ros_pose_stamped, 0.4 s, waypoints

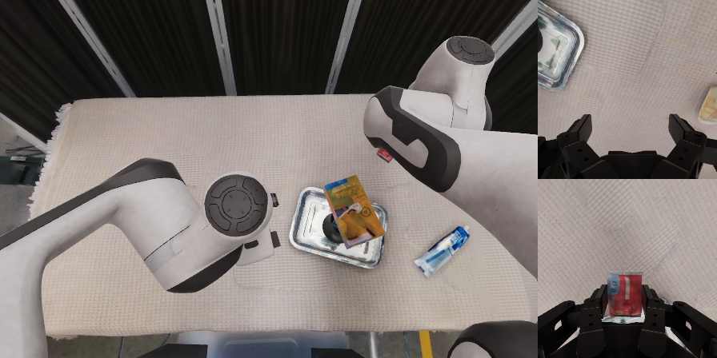R 587 -333 174, 2 0 -100, -60 -80 -1, 37. L 402 22 219, 24 8 -97, -32 95 0, 85. Camera 229 -46 854, 36 2 -93, 2 -100 -1
right_pose: {position: {x: 0.5866, y: -0.3327, z: 0.1739}, orientation: {x: -0.948, y: 0.317, z: -0.010, w: 0.003}}
right_gripper: {position: 0.0373}
left_pose: {position: {x: 0.4021, y: 0.0219, z: 0.2190}, orientation: {x: -0.163, y: 0.978, z: 0.021, w: 0.127}}
left_gripper: {position: 0.0849}

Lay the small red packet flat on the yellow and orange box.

right_pose: {position: {x: 0.4413, y: -0.2426, z: 0.2476}, orientation: {x: -0.999, y: 0.043, z: 0.001, w: -0.002}}
right_gripper: {position: 0.0000}
left_pose: {position: {x: 0.4019, y: 0.0221, z: 0.2191}, orientation: {x: -0.163, y: 0.978, z: 0.020, w: 0.127}}
left_gripper: {position: 0.0850}
